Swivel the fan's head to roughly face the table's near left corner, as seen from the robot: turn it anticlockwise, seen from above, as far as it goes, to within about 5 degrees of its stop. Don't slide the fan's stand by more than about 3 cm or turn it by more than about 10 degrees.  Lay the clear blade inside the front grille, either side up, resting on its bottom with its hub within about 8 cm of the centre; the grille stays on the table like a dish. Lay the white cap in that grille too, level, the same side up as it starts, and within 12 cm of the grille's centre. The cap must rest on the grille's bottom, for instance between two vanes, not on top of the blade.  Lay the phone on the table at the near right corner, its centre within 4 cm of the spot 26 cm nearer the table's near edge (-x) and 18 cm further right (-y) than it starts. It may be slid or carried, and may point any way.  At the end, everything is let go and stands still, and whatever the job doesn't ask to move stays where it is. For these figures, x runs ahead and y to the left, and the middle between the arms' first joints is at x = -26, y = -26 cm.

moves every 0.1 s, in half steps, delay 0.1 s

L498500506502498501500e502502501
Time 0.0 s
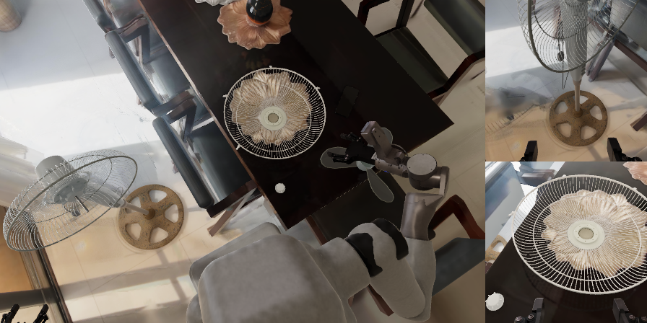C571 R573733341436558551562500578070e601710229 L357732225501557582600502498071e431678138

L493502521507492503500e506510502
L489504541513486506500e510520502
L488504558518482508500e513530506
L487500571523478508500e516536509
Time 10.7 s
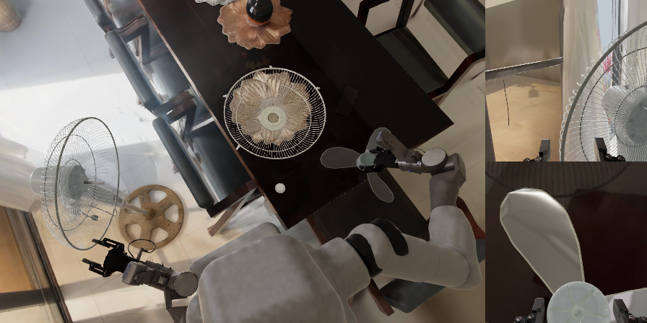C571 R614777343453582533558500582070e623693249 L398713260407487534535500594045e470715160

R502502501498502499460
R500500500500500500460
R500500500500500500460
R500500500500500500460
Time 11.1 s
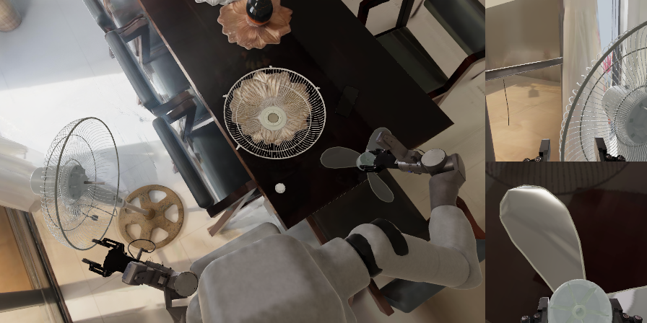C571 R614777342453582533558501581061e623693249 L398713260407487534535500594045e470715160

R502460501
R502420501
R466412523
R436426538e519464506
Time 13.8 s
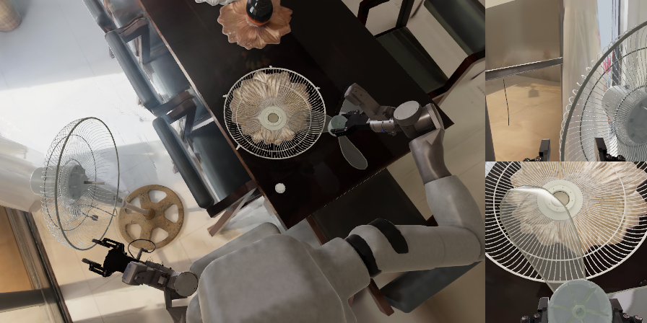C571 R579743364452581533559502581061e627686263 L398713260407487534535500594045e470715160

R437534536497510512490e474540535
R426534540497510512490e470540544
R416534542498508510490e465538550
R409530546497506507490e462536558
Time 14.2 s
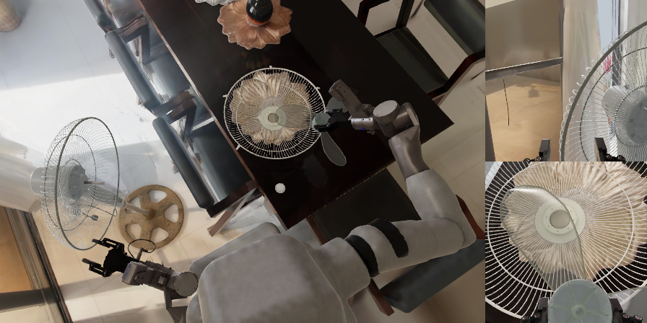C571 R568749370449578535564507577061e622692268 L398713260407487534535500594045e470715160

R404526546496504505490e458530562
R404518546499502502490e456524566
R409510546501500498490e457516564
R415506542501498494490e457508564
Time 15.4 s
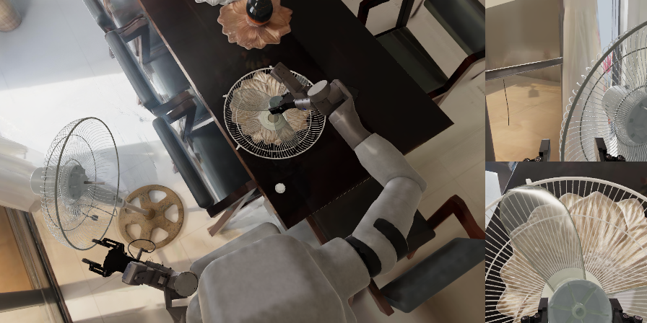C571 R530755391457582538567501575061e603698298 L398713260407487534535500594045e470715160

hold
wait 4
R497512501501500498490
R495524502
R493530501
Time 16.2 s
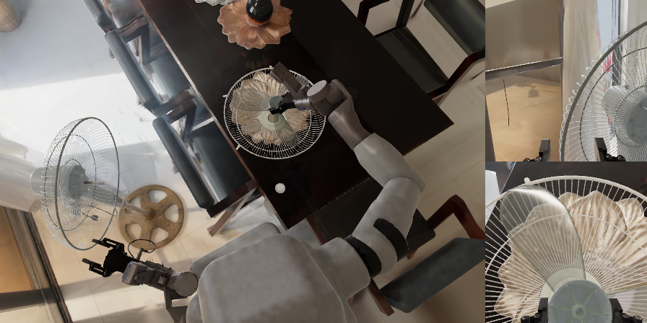C571 R530757391457582538567500575061e602698298 L398713260407487534535500594045e470715160

R495528502
R498528504
R499528502
R499530502
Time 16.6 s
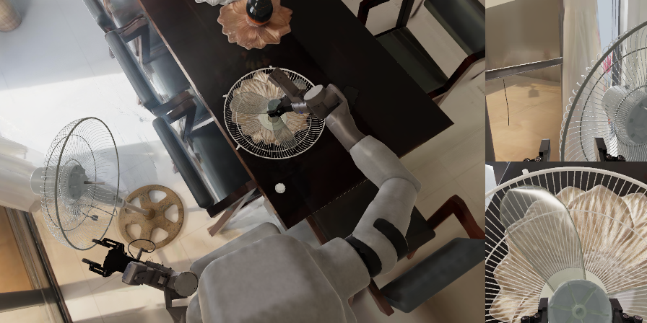C571 R530763391457582538566500575061e601700298 L398713260407487534535500594045e470715160

R500530500
R500524500
R500522500
R500526500
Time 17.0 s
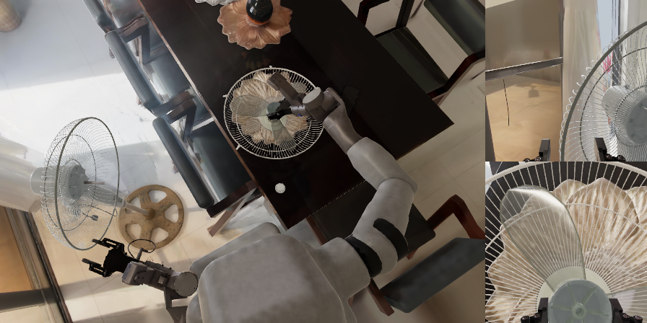C571 R530768391457582538566500575061e599702298 L398713260407487534535500594045e470715160

R500524500
R500522500
R500520500
R500514500
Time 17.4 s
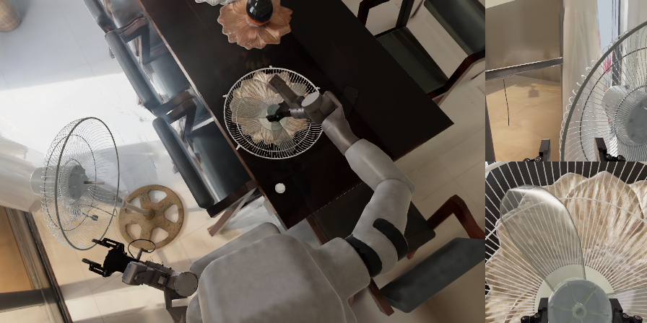C571 R530773391457582538567500575061e598703298 L398713260407487534535500594045e470715160

R499510502
R499504502503500499514
R500502500503500499510
R501502498500500500508
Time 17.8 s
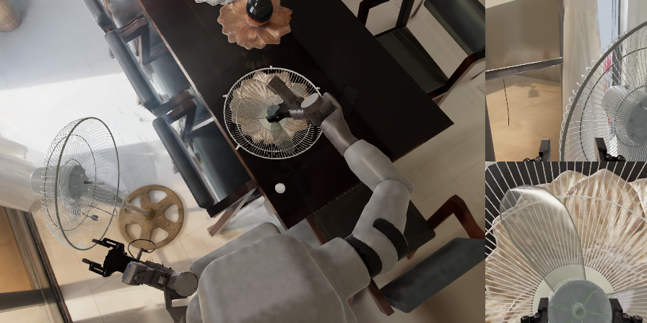C571 R530774391457582538567500575061e597703298 L398713260407487534535500594045e470715160

hold
hold
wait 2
R500456500
R498410499
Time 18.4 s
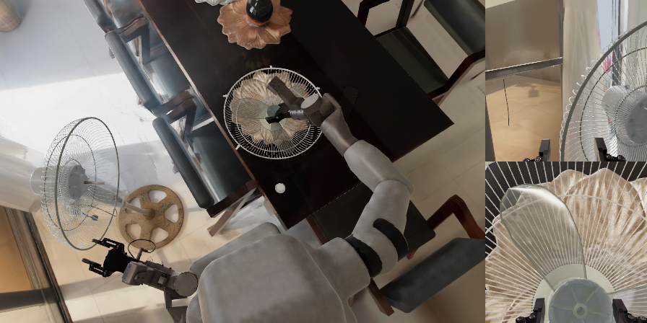C571 R530773391458582538567500574069e599703297 L398713260407487534535500594045e470715160

R498400469504488500500
R501420431503478499500
R508442405499476497500
R508442405501476498500
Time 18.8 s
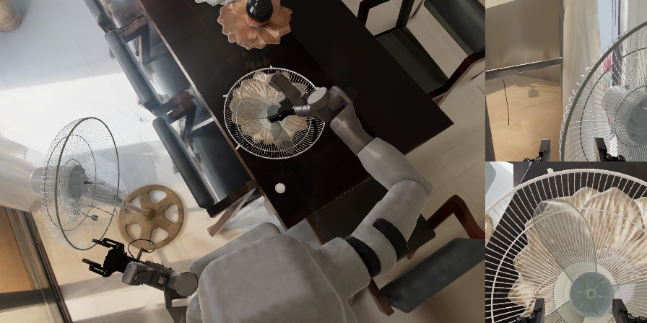C571 R529756382454582535560500580069e608695295 L398713260407487534535500594045e470715160

R507442403501474498500
R508442405501474498500e564408478
R507468442499484497500e538438488
R509496480500494496500
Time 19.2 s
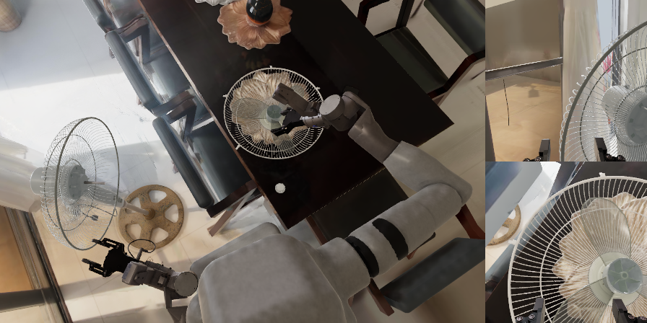C571 R530743365448581527546500589069e620683290 L398713260407487534535500594045e470715160

R502506494
hold
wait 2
R499514487502494494500e504490500
R499548447505480489500e513466501
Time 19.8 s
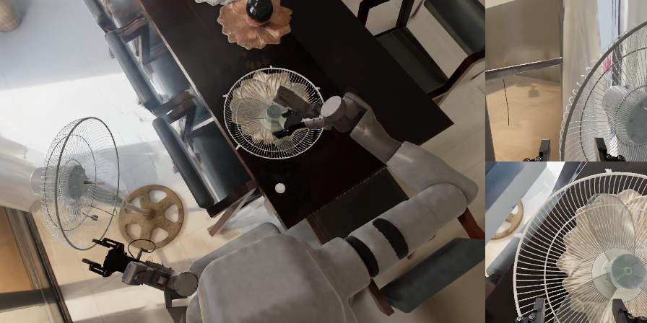C571 R530743363449582526545500589069e621680290 L398713260407487534535500594045e470715160

R500588389504462485500e518436503
R509614332498452484500e518418510
R518608301490452487500e509414515
R527584307483460493500e500424520
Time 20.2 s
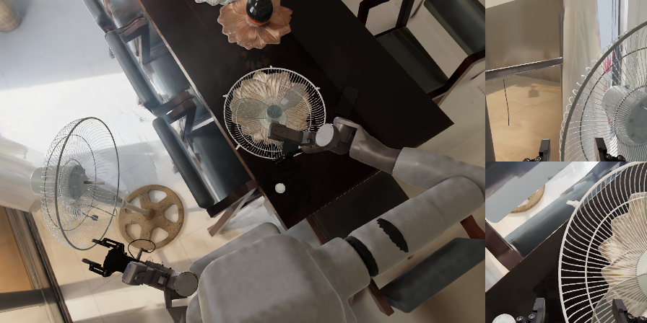C571 R529757345449584518523493597069e624670290 L398713260407487534535500594045e470715160

R524550362486474496500e497448516
R517518446494490498500e498478506
R504502491
hold
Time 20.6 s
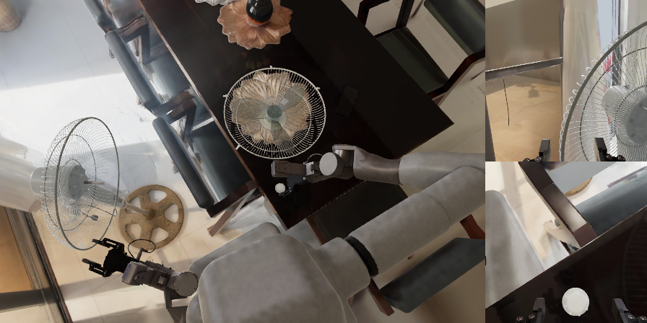C571 R533768318450586502503500600069e624659293 L398713260407487534535500594045e470715160

hold
hold
R501512503501500498487
R503522503501500498487
R500528500500500500491
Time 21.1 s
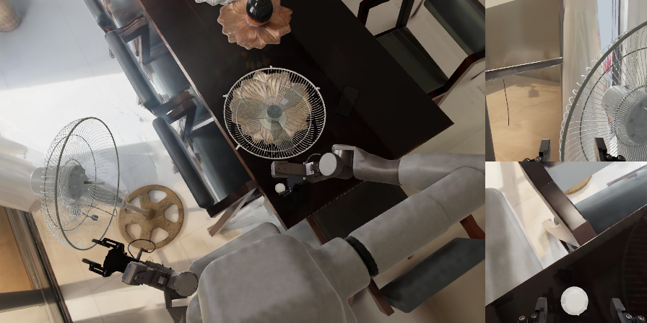C571 R533770318450587502503499600062e624661293 L398713260407487534535500594045e470715160

R502528501
R500528500
R501530503
R500530500
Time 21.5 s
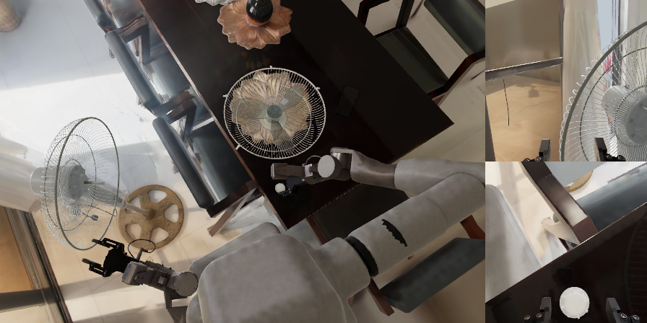C571 R533775318450587502503499600057e624668291 L398713260407487534535500594045e470715160

R502528501
R500524500
R500522500
R498520499
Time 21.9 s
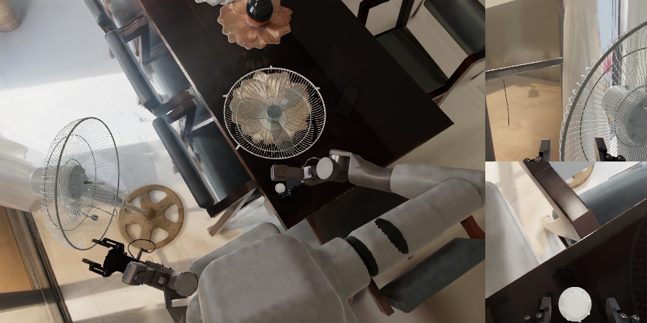C571 R534780319451587502503499600057e624673289 L398713260407487534535500594045e470715160

R498520499
R498516499
R498510499
R500504500500500500460
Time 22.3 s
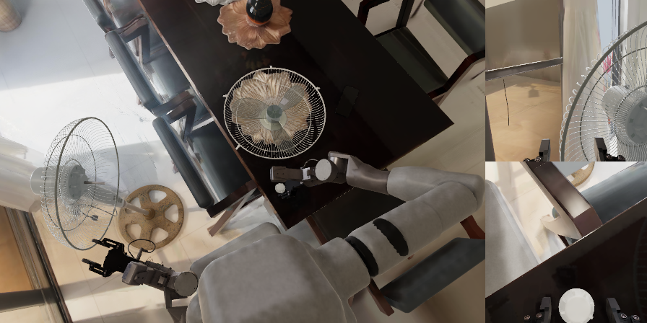C571 R533784318450587502503499600057e623677288 L398713260407487534535500594045e470715160

R500502500500500500460
R500502500500500500460
R500502500500500500462
R500502500498500499462
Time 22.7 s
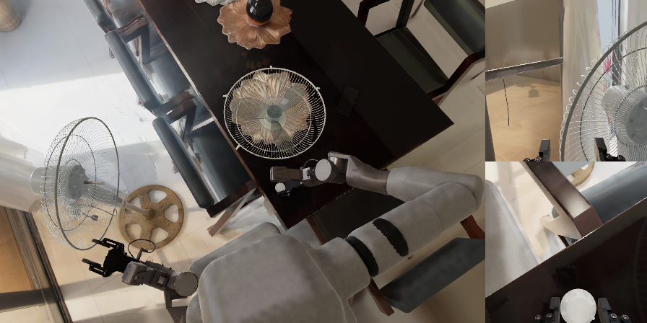C571 R533784319450587502503499600039e623677288 L398713260407487534535500594045e470715160

R501502498498500499462
R501476498
R501450498
R499438502
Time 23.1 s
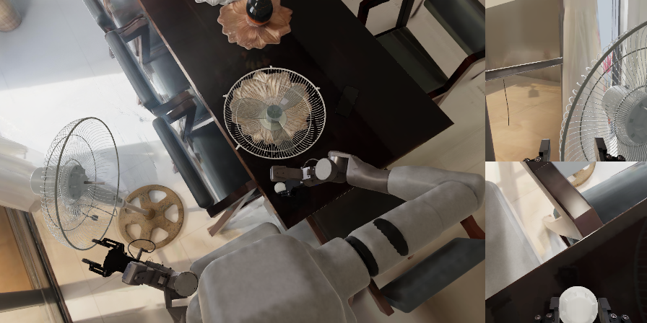C571 R533781318450587501503500600039e623674289 L398713260407487534535500594045e470715160

R503438499
R509446524500506500490
R514452548500514500490
R517456562503518499490
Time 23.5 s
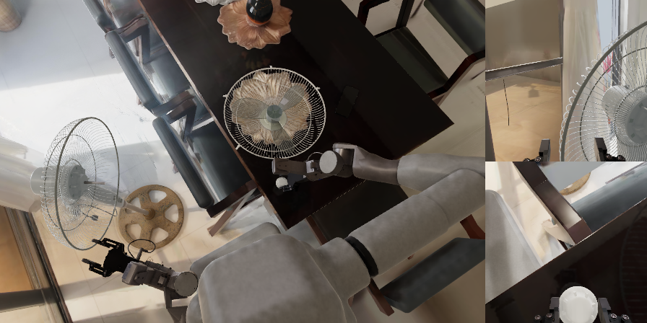C571 R534769321450587503507501600039e624661293 L398713260407487534535500594045e470715160

R516454564503518499490
R509472539503510499490
R504490517
hold
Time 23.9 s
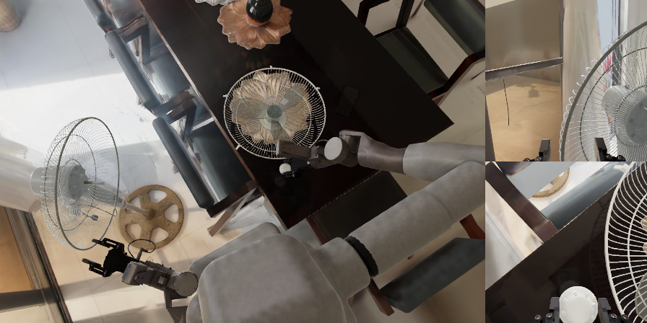C571 R536763331451587508517500599039e623653295 L398713260407487534535500594045e470715160

hold
R506500522503504499490e501506498
R521502579506518496490e505528493
R540502644511538496490e505558489
R550496687513550499490e499580493
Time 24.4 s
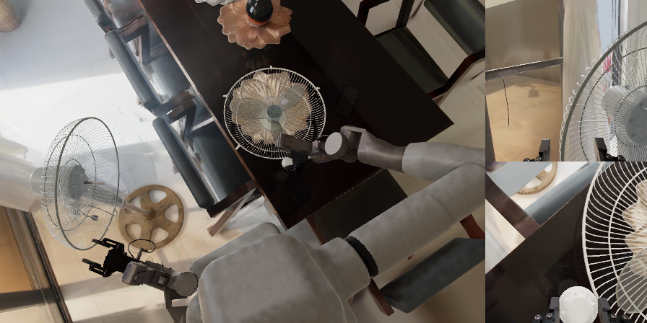C571 R540764341454588515525497597039e623658294 L398713260407487534535500594045e470715160

R552494692507556503490e487592501
R541492672501556507490e473596512
R521492638496548509490e462584523
R503492599493536512490e461564525
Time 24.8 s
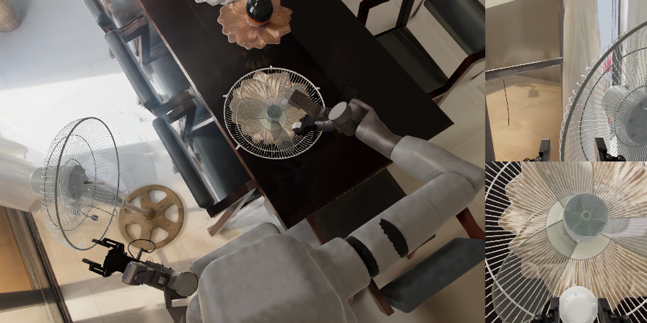C571 R551764375464587533559494580039e620674294 L398713260407487534535500594045e470715160

R494492560493522510490e470540520
R493494525498510506490e485516509
R496498505
hold
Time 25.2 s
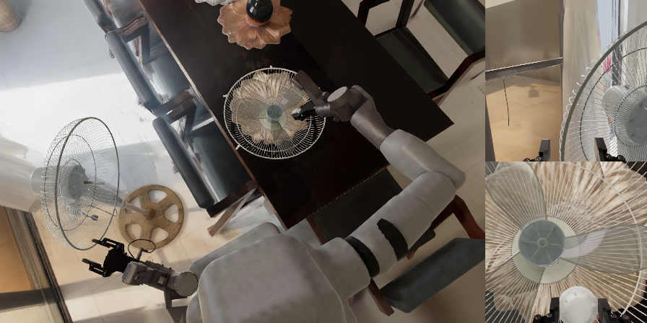C571 R551763386464587535570500571039e615681297 L398713260407487534535500594045e470715160

hold
hold
R498514499
R498526499
R499532497
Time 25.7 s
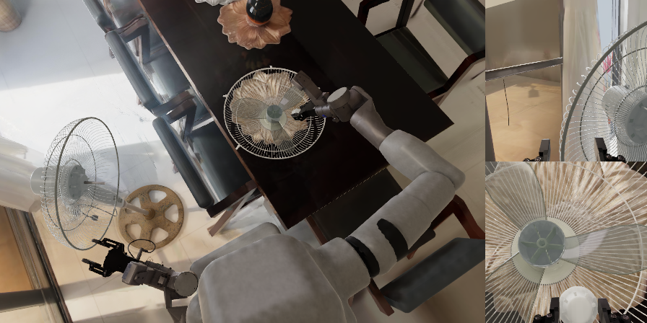C571 R551764386464586535570500571039e615682297 L398713260407487534535500594045e470715160

R498530499
R498532499
R498532499
R498530499
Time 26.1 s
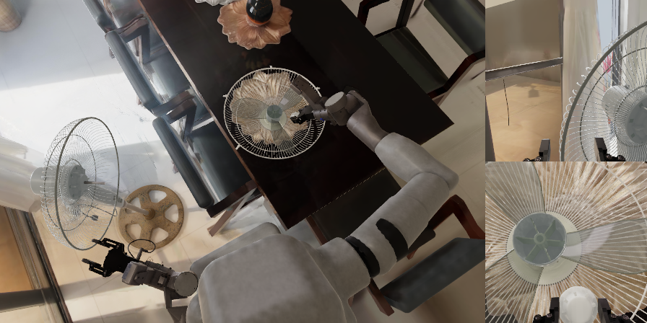C571 R551770386464587535570500571039e613685297 L398713260407487534535500594045e470715160

R498530499
R498520499
R498520499
R499524502
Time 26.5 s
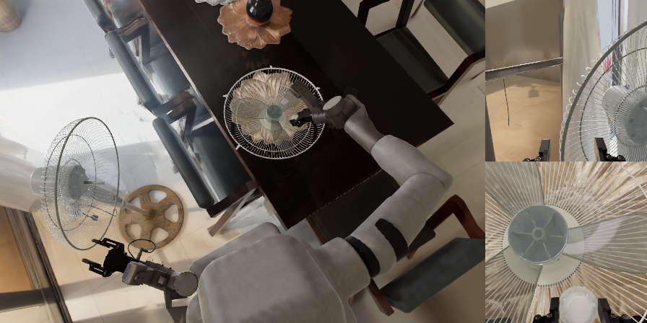C571 R551775386464587535570500571039e612688298 L398713260407487534535500594045e470715160

R500526500
R498520499
R498518499
R498516499
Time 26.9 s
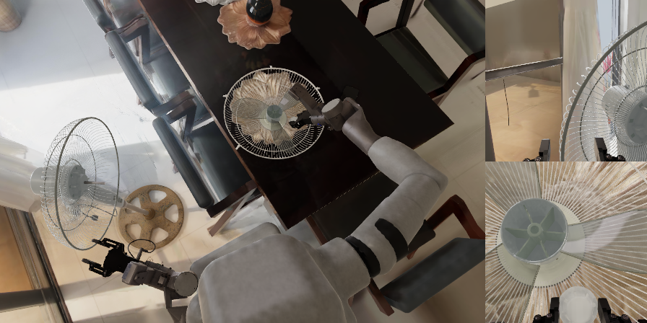C571 R551780386464587535570500571039e610690298 L398713260407487534535500594045e470715160

R500512500
R499504502500498500514
R500504500501498498512
R501502498501500498510
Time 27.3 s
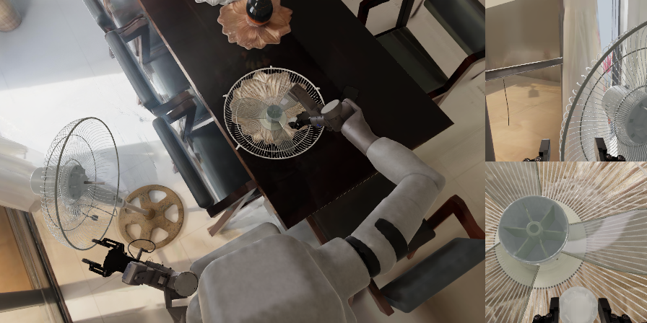C571 R551781386464586535570500571040e610691298 L398713260407487534535500594045e470715160

hold
hold
hold
hold
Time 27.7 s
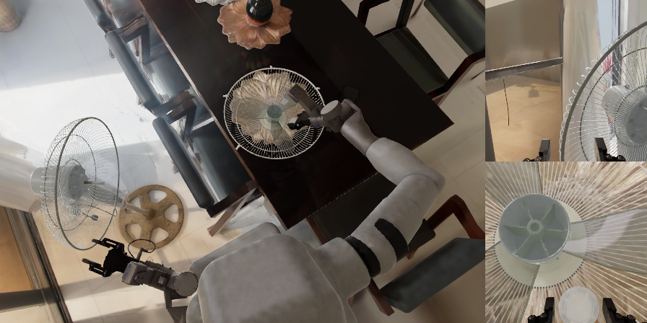C571 R551782386465587535570499572049e610691298 L398713260407487534535500594045e470715160

R500470500
R500440500
R500422504
R501426503
R527436514500516500500
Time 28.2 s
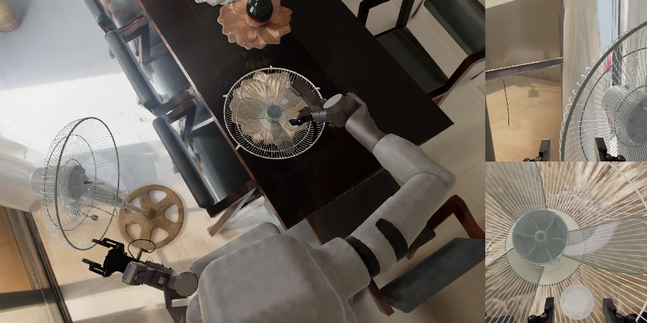C571 R550770385465587535570500571049e613685297 L398713260407487534535500594045e470715160

R552444525500532500500
R564450528501536498521
R562452527500536500521
R537472516500520500513
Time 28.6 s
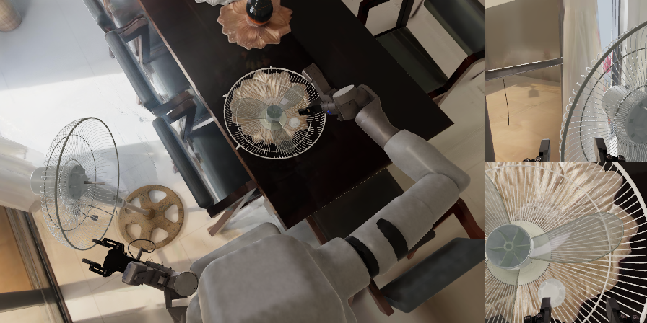C571 R560759390473587542584500554062e617680296 L398713260407487534535500594045e470715160

R513492506
hold
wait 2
R507500514504506502500e498506499
R532498551510522502500e488524502
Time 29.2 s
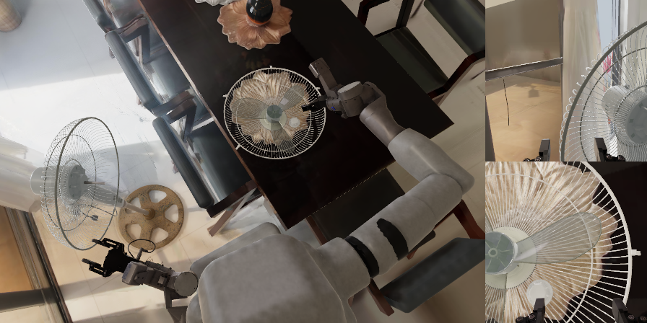C571 R564756392476586544587500549069e617680295 L398713260407487534535500594045e470715160

R570498591518542503500e476544505
R602504612521560507500e462560508
R627526598516572509500e450570511
R635554565509578508500e439572511
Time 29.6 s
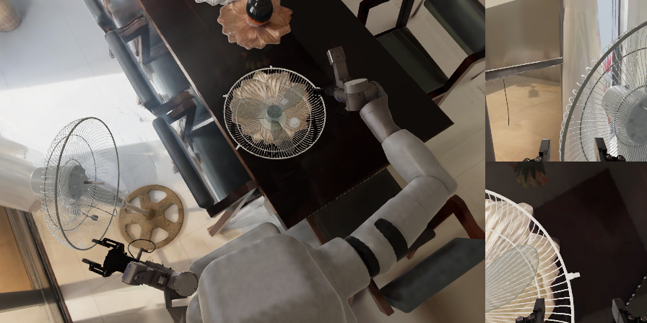C571 R581757410492580560598497518069e612688296 L398713260407487534535500594045e470715160

R626580521501578507500e434566511
R599594484492568508500e437554510
R564588467489552506500e447540508
R532558472491532505500e465524505
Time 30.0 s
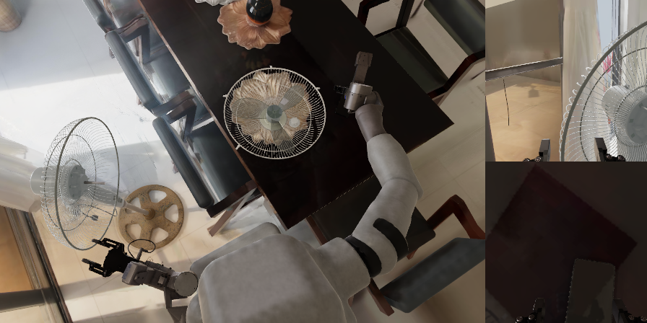C571 R605773412520580556594499467069e601700298 L398713260407487534535500594045e470715160

R507524488497512503500e486510503
R502502501
R501498503
hold
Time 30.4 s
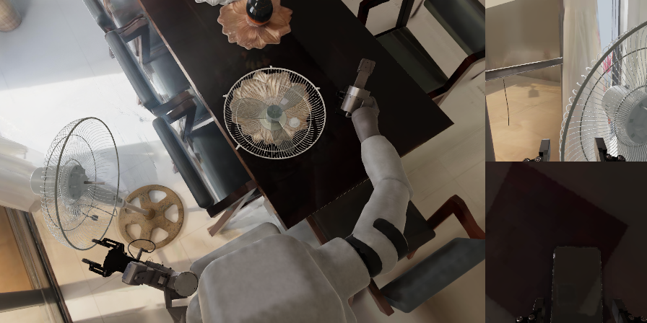C571 R608778410524582552591499459069e597703298 L398713260407487534535500594045e470715160

hold
R503508503510502498500
R504516506519504495500
R499528497511502496500
R498526495
R500518500
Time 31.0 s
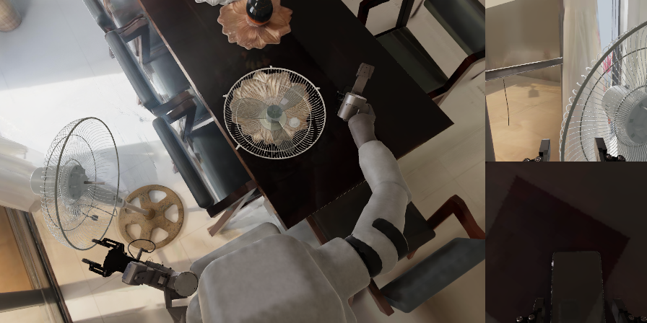C571 R608781411527577558590501457069e597705296 L398713260407487534535500594045e470715160

R500518500
R498516499
R498512499
R497504501500500500460
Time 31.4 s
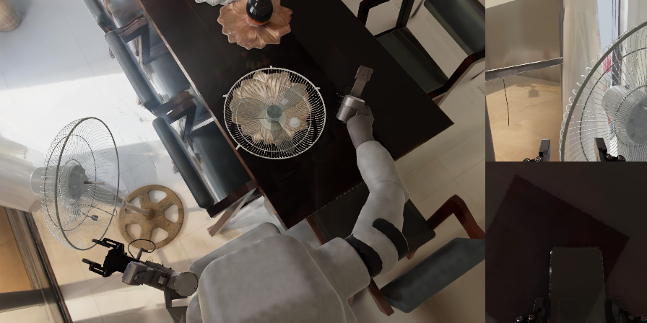C571 R608784410527577558590501457069e595705297 L398713260407487534535500594045e470715160

R497502501500500500460
R500500500500500500460
R500500500500500500460
R500500500500500500460
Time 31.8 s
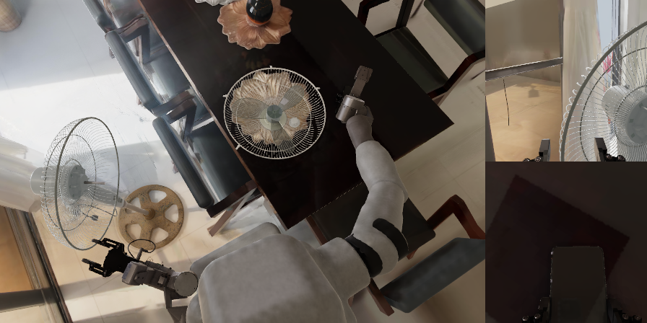C571 R608785411527577558590501457059e595705297 L398713260407487534535500594045e470715160

R500488500
R500476500
R523462492503504499490
R544456484503508499490
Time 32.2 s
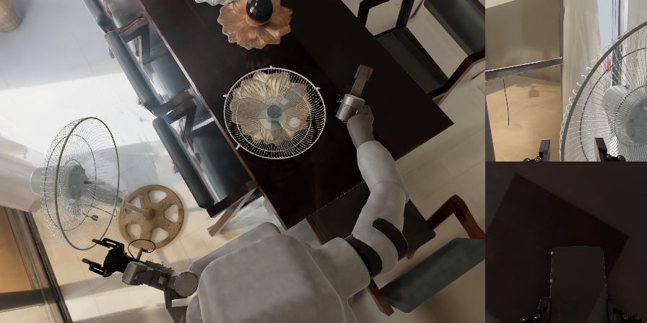C571 R608782410527577558590501456059e597705296 L398713260407487534535500594045e470715160

R556458476501510498490
R554458475500512500490
R532474486500506500490
R512488497
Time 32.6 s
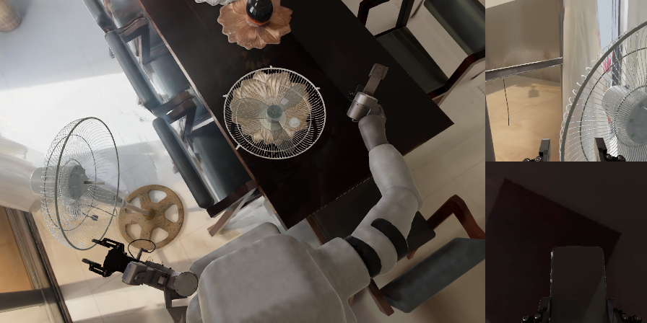C571 R618775406531577556587501450060e603703292 L398713260407487534535500594045e470715160

hold
R499496502
R501496503
R501496503
R501496503
R501496503
R501496503
R501496503
R501496503
hold
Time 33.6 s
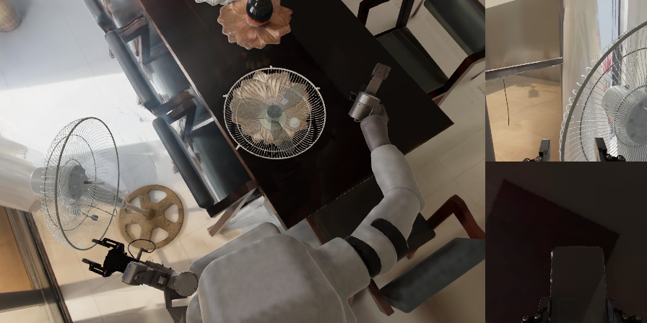C571 R618774405531577556587501450060e604703291 L398713260407487534535500594045e470715160

hold
R538508488500508500490e506498496
R628524451497528501490e521492483
R733536400496548500490e537484470
R781530362495558496490e546478463
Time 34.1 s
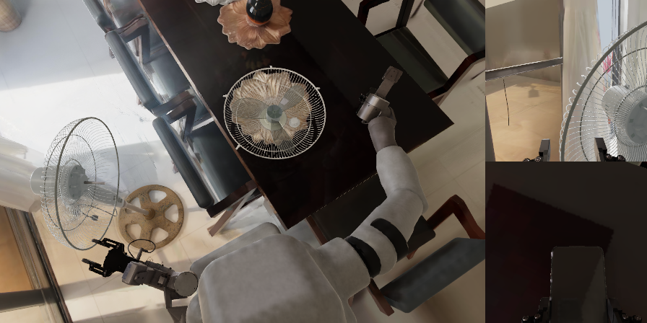C571 R628775403534577554583502444060e605702290 L398713260407487534535500594045e470715160

R758512356498554495490e542476468
R672502393500538496490e527482477
R577500448499516497490e513492490
R516502487
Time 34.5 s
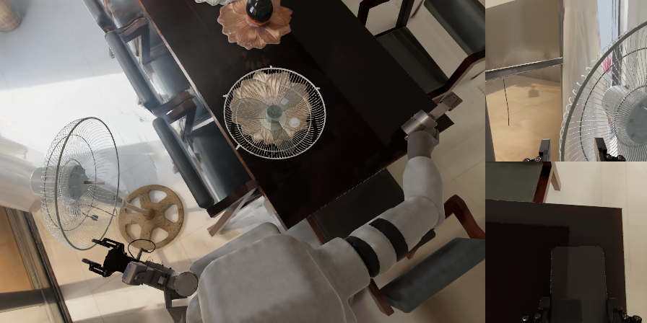C571 R676778378552577537557500418060e613698284 L398713260407487534535500594045e470715160

hold
hold
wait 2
R501504498
R501506498
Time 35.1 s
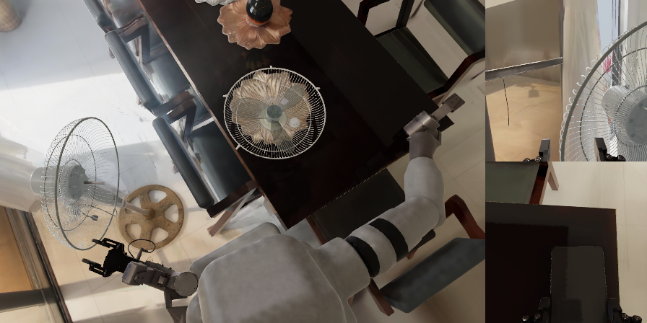C571 R677779377552577537557500418060e613698284 L398713260407487534535500594045e470715160

R500508500
R500510500
R498512499
R498512499
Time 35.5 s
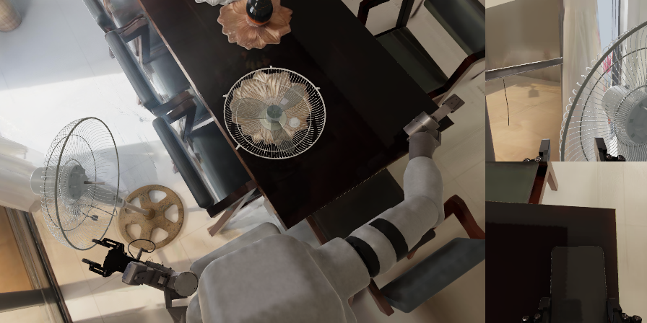C571 R678780377553577537557500418060e613698285 L398713260407487534535500594045e470715160

R498512499
R498512499
R496512498
R496512498
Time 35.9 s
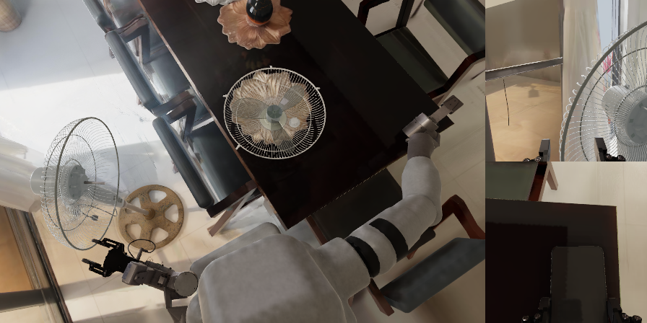C571 R678782377553577537557500418060e612699286 L398713260407487534535500594045e470715160

R498512499501500498490
R498512499
R496512500
R497510501
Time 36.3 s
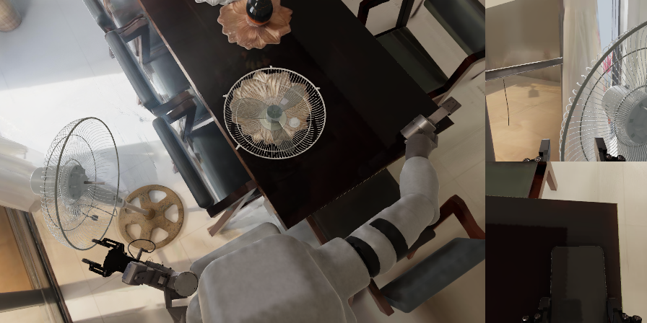C571 R678783376553576537557500418060e611699287 L398713260407487534535500594045e470715160

R497506501
R498504499
hold
hold
